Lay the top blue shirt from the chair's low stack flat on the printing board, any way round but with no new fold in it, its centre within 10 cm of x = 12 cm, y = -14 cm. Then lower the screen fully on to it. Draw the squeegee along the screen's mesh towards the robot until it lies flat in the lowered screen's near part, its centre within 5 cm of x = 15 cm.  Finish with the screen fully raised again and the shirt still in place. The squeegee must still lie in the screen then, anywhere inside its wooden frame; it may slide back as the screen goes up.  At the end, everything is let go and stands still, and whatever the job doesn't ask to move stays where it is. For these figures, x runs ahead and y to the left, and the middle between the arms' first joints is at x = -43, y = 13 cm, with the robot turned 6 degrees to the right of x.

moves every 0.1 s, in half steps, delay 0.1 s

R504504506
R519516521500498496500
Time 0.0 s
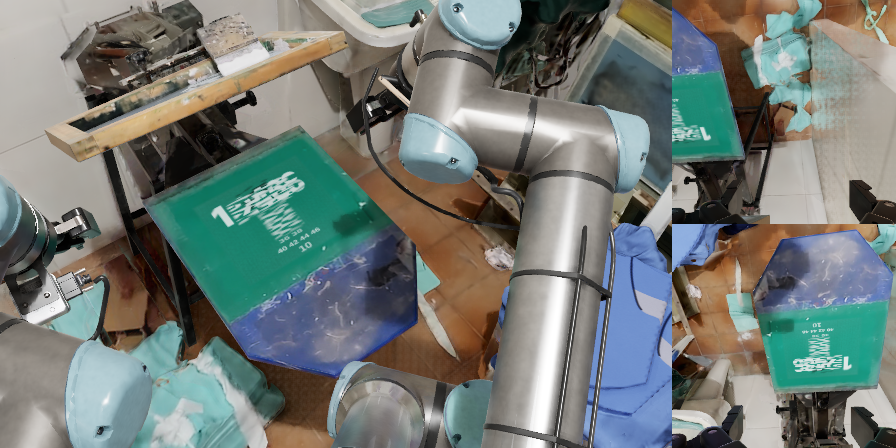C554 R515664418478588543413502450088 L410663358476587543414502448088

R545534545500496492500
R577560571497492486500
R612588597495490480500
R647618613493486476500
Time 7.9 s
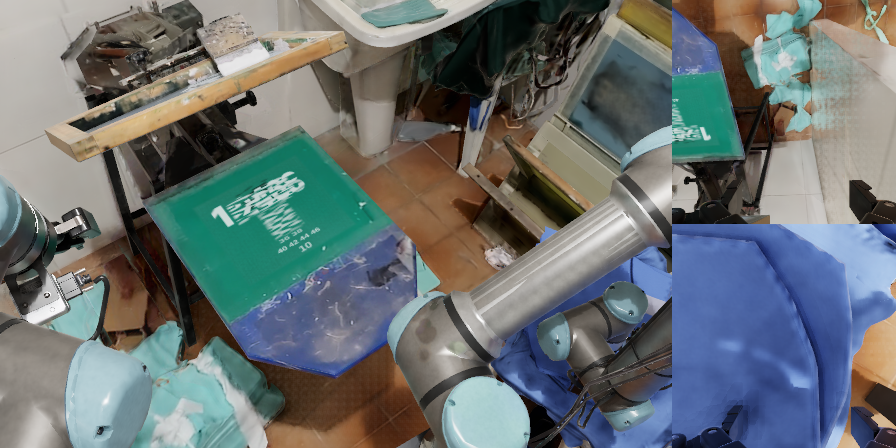C554 R627833397500600500463500407088 L410663358476587543414502448088

R489480477
R493488486500500500460
R498494492500500500460
R500498496500500500460
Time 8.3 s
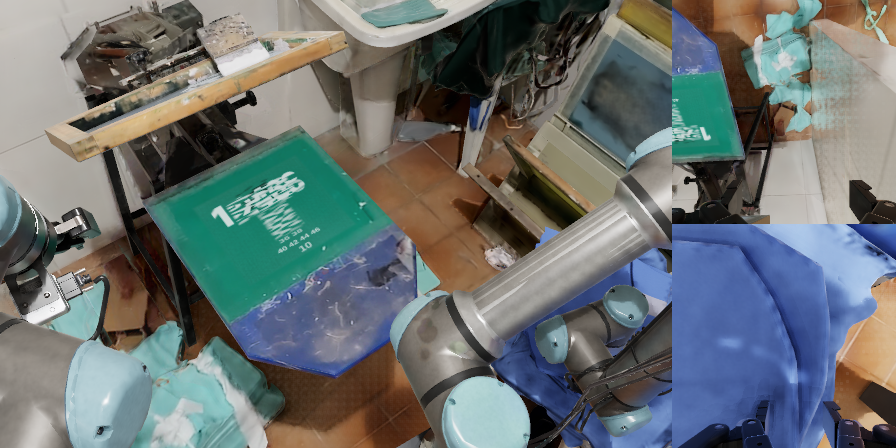C554 R625830393500600500463500407048 L410663358476587543414502448088

R500498498500500498460
R500500500500500498468
R500500500500500500484
R500502502500500500492
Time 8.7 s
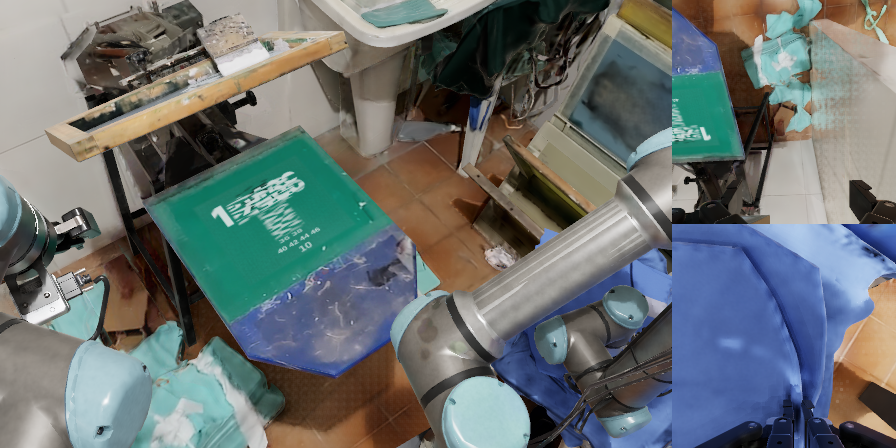C554 R625829392501600500463500407009 L410663358476587543414502448088

R500502502500500500492
R500502502500500500492
hold
hold
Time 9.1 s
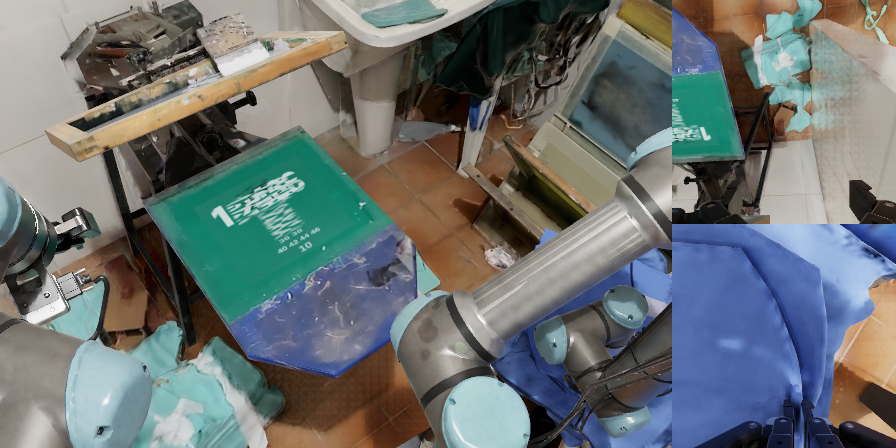C554 R625829392501600500463500407009 L410663358476587543414502448088

hold
hold
R500490502
R502480504
R505460510
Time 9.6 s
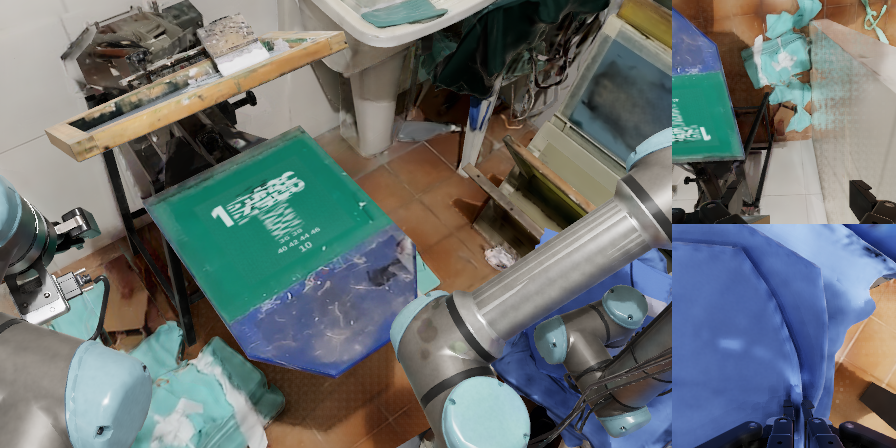C554 R625830393501600500463500407009 L410663358476587543414502448088

R509442515
R511428519
R511420523
R511426521
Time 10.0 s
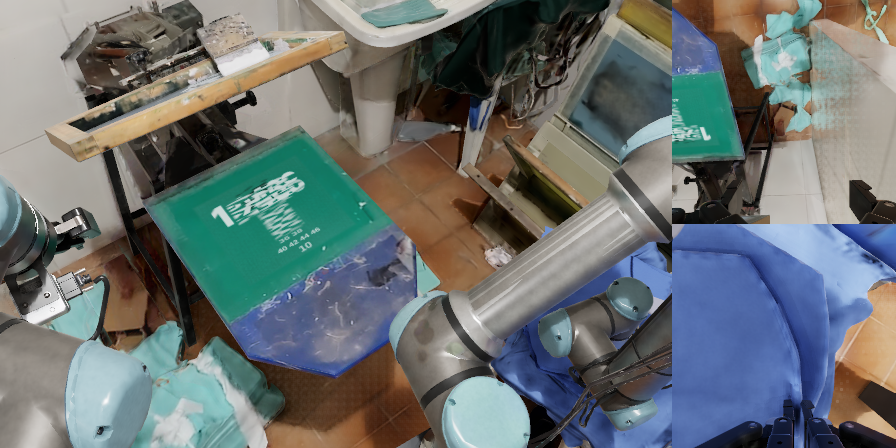C554 R626824394501600499463500407009 L410663358476587543414502448088

R509436519
R507454514
R504470508
R502482504
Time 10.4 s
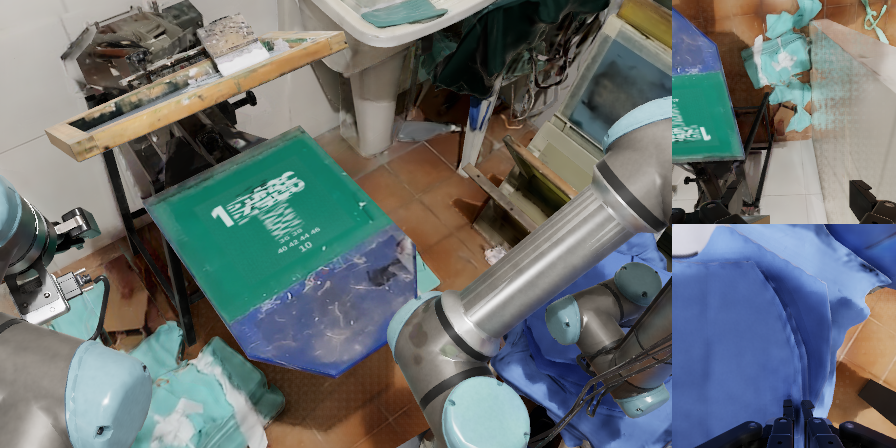C554 R627817396501600499463500407009 L410663358476587543414502448088

R502490502
R502494502
R502496500
hold
